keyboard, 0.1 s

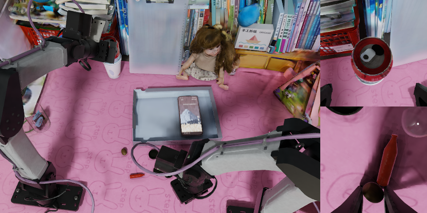R 86 821 264, 0 100 0, 88 1 48, 22. L -195 642 702, 22 65 73, 96 0 -29, 89. Camera 834, 0 81 58, 100 0 0

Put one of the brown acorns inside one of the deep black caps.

R> x14 L> d2 f7 w7
